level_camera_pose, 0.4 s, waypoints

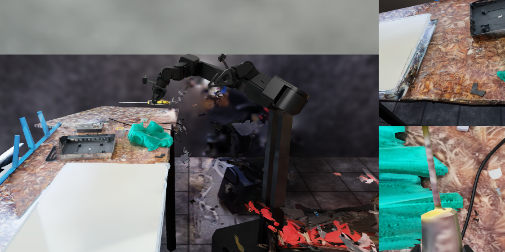R -189 537 1857, -41 91 -7, -16 0 99, 26. L 108 378 1584, -88 36 -32, -21 31 93, 99. Base. Camera 709, 0 34 94, 100 0 0
R453634714459591493484500599026 L527595646412536468479531593099 B500500500

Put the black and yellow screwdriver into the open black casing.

R453634714459591493484500599000 B519499508
